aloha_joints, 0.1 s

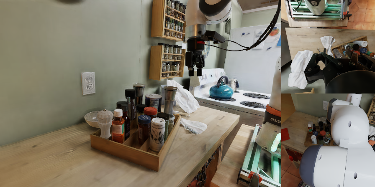R joints 6 -33 6 -150 9 111 9, 320 101 260, -16 6 -99, 3 100 6, 84. Camera 59 753 327, 66 -71 -24, -73 -69 3
[0.112, -0.569, 0.113, -2.614, 0.163, 1.929, 0.158, 0.94]

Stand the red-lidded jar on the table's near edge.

[0.140, -0.410, 0.181, -2.476, 0.209, 1.888, 0.283, 0.88]
